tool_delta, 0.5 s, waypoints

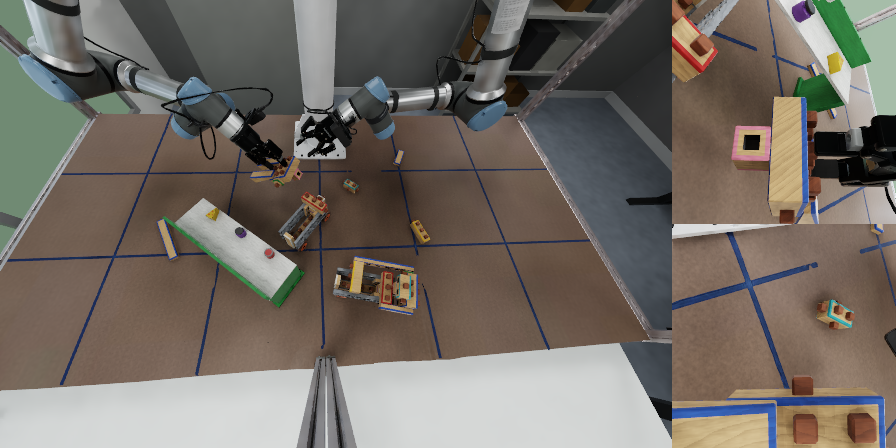R -182 606 507, 61 78 -14, 74 -62 -28, 78. L -90 568 560, -79 56 -25, -60 -79 12, 57. Camera 809, 4 91 42, 100 -5 0

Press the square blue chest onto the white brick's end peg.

R498506498499501499460 L499503504499500501501
